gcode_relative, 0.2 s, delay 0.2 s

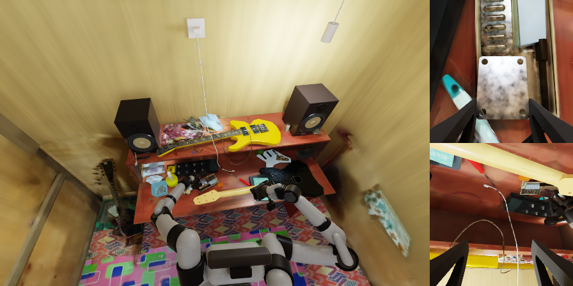R 358 -185 310, 56 26 -78, -43 90 -1, 63. L 548 154 40, 26 -40 -88, -92 -39 -9, 50. Camera -57 76 1228, 64 -4 -77, -6 -100 0

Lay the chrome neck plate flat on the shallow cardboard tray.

T1 G91 G1 X0.0 Y0.0 Z0.0 A0.0 B0.0 C0.0 S63.7
T2 G91 G1 X0.2 Y-0.4 Z1.2 A-0.2 B0.0 C0.0 S65.3
